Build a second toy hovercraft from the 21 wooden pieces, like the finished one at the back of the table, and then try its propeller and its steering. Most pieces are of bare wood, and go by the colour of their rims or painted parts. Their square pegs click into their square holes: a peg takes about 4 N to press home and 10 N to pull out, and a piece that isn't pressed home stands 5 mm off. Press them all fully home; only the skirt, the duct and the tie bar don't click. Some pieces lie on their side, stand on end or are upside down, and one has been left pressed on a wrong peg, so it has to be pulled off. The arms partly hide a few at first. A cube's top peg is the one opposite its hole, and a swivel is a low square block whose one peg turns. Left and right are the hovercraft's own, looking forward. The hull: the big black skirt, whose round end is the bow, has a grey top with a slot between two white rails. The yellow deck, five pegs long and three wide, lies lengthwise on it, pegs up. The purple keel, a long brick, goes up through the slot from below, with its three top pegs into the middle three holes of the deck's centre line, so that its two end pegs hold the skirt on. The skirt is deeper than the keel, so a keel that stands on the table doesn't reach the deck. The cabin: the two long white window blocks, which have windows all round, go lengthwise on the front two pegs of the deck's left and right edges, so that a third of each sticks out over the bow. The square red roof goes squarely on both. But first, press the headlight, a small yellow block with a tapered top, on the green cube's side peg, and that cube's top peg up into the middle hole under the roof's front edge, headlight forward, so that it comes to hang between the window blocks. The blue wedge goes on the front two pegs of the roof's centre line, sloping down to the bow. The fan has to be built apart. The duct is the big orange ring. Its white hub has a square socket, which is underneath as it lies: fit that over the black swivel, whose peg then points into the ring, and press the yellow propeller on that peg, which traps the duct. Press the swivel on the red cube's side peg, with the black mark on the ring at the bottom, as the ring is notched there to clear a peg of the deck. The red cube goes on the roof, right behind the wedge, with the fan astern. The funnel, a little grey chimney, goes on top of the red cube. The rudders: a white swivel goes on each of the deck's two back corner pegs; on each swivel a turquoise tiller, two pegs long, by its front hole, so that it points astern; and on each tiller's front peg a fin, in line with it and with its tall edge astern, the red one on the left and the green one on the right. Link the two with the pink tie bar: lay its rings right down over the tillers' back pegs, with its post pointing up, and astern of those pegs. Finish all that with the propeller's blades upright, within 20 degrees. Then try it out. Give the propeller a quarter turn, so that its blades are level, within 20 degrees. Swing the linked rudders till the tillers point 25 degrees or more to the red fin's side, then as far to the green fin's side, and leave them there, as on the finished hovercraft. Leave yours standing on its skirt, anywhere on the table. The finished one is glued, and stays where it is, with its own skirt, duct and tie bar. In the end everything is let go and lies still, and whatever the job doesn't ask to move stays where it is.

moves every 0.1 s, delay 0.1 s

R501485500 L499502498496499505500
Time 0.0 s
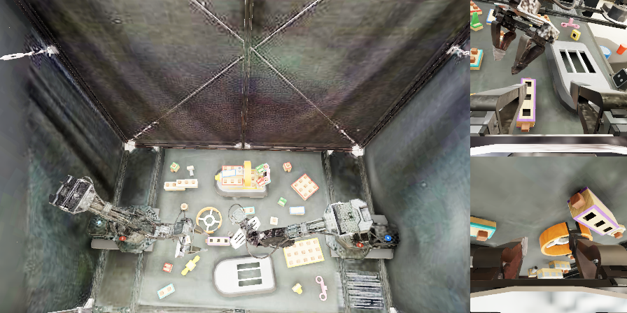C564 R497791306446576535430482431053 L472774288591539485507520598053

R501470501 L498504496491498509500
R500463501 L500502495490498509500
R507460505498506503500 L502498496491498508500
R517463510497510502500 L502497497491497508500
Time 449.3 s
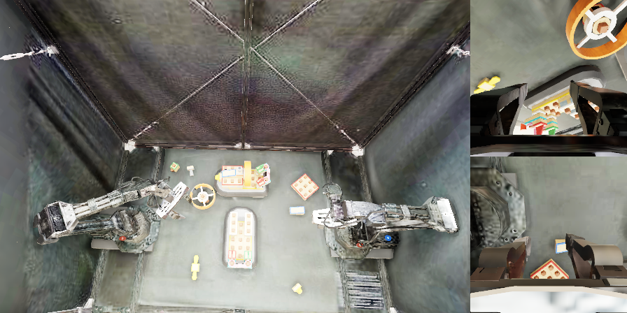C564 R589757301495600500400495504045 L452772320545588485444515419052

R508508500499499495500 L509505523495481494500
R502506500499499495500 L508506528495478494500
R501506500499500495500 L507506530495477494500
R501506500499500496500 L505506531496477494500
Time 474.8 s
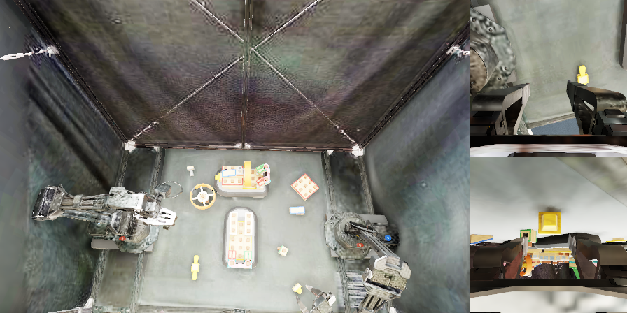C564 R565796245447551567422500438052 L430755301509599492402510519045

L490511508504493508500
L490511508504494508500
L491511507504494508500
L492511507504494507500
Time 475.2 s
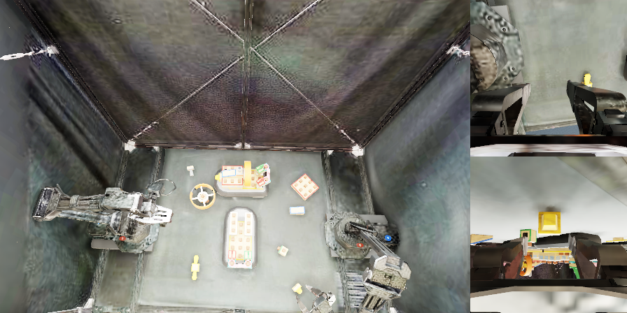C564 R565796245447551568421500438052 L426756303508600495401508511045

L492511507503495507500
L492510506503496507500
L492510506503495508500
L495510505503496508500
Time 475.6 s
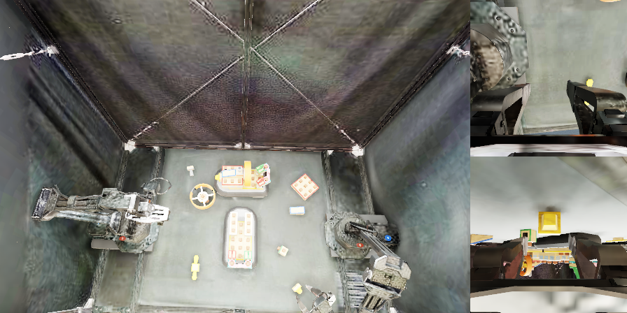C564 R565796245447551568421500438052 L424756304507600497400507505045

L497510504503498507500
L499509504502499506500
L500508503502500506500
L500509503502500507500
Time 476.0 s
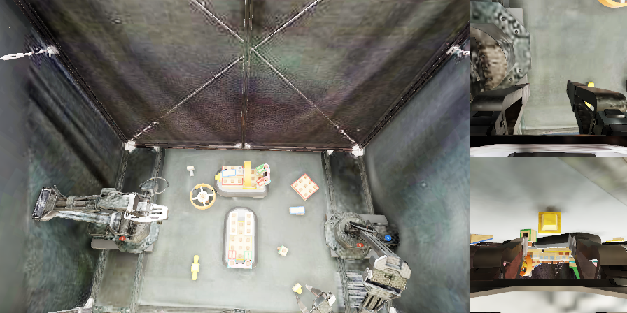C564 R565796245447551568422500438052 L423756304507600498400507503045

L500509502502500507500
L500507502501500505500
L500504501501500503500
hold
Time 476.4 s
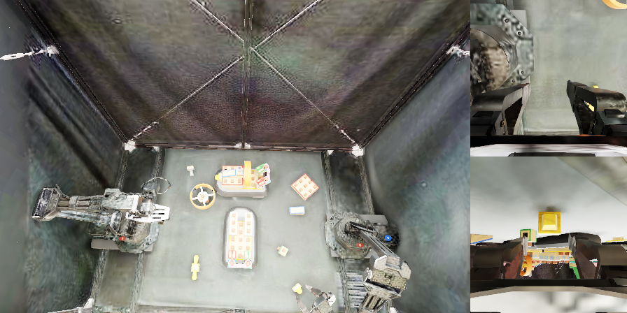C564 R565796245447551567422500438052 L423758305502600499400502503045

hold
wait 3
R500502501
R499504501
R499507503
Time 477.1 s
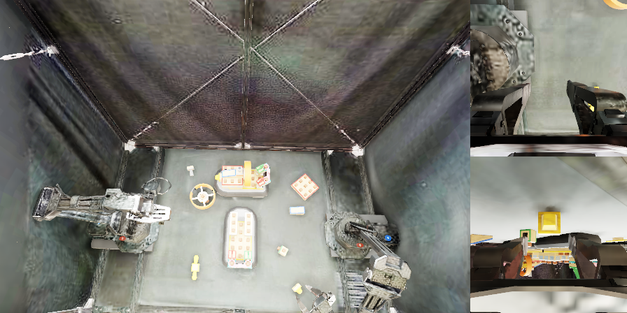C564 R565796245446551567422499438052 L423759305501600500400501503045

R498509505
R499509506
R498510506
R498511506
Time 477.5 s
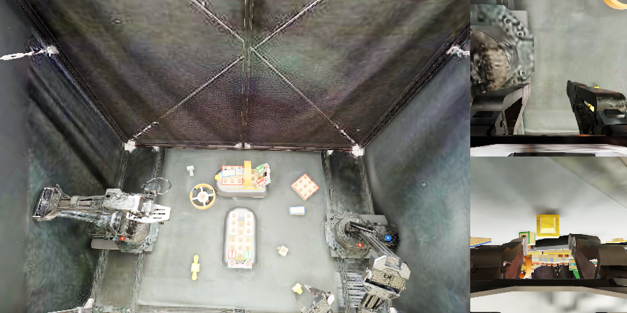C564 R564797246446552567422498438052 L423759305501600500400501503045

R499510506
R499510506
R499511506
R499510506
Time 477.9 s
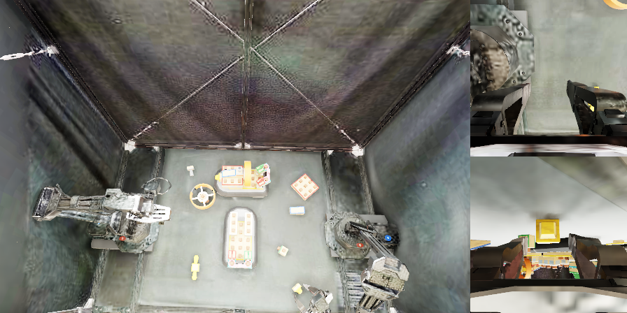C564 R563799246446552566422498438052 L423759305501600500400501503045

R499511506
R499511506
R499510506
R499508505
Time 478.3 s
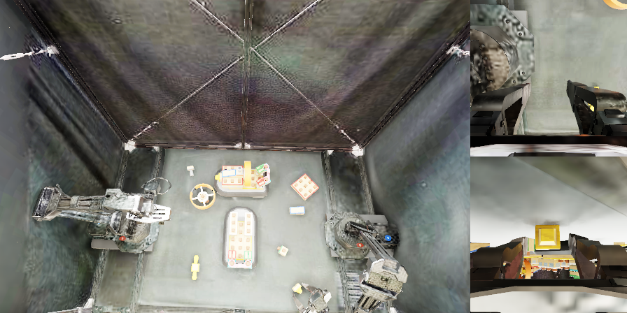C564 R563801247446552566422498438052 L423759305501600500400501503045

R501506504
R501505504
R501505504
R501505504
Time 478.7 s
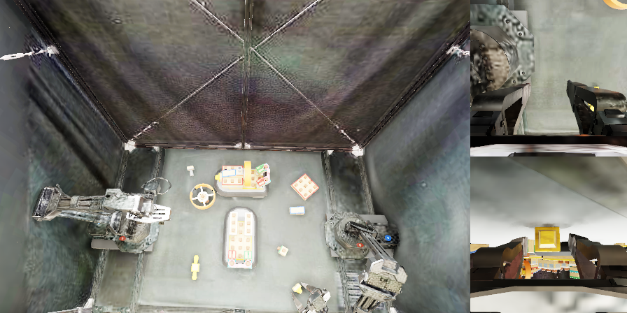C564 R562802248446551567422499438052 L423759305501600500400501503045

R501503503
R501502502
hold
hold
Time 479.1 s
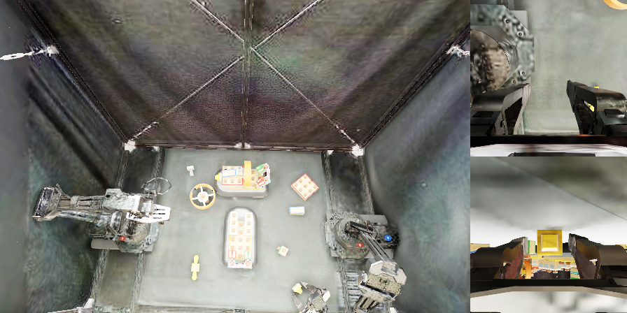C564 R563803248446551567422500438052 L423759305501600500400501503045

hold
R500500500500500500460
R500500500500500500460
R500500500500500500460
R500500500500501500471
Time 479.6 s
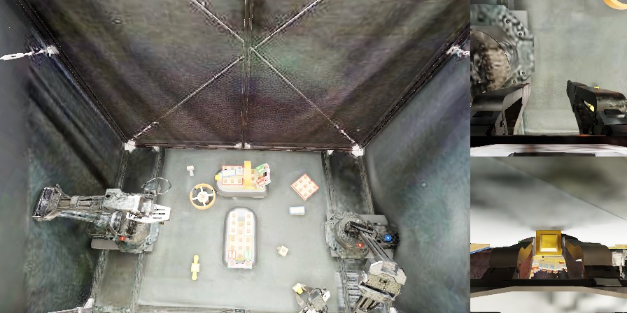C564 R563803248446551567422500438030 L423759305501600500400501503045

R500500500500500500471
R500500500500500500471
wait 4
R500480499
R499460500
R500444504498503498490
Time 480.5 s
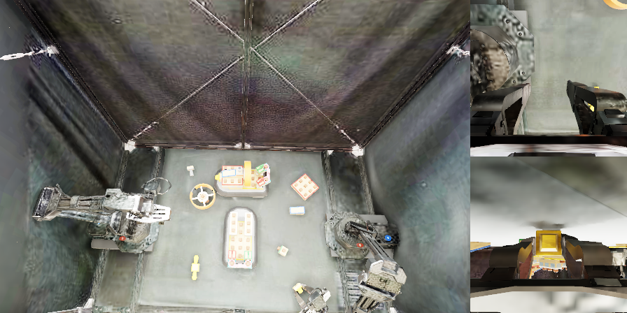C564 R563798249447550568421500438030 L423759305501600500400501503045

R500439510497505495490
R502460519494510490490
R504481526492513487490
R506500527490514486490
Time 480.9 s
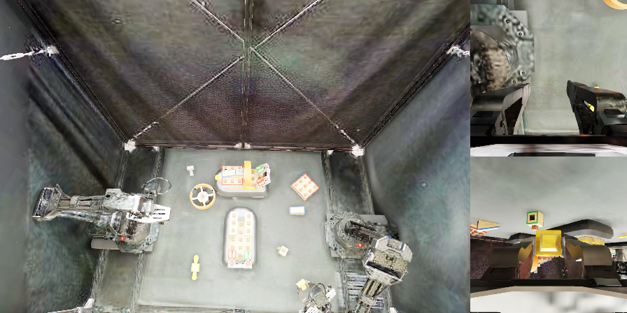C564 R563784254460559570416507446030 L423759305501600500400501503045

R507507526488514486490
R509510522487513486490
R510509519486514487490
R510508517485514488490
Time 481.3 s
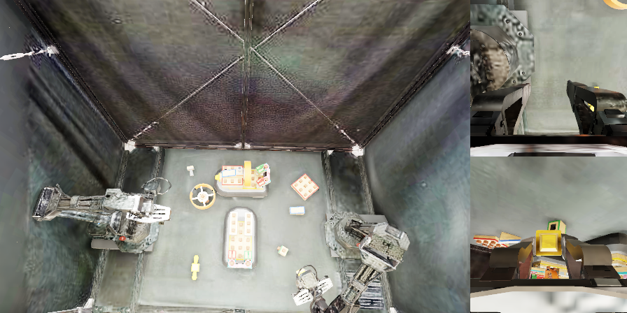C564 R566787264484573567410516460030 L423759305501600500400501503045

R510508514484513489490
R509507511482513491490
R509506509482514492490
R508505506482514493490
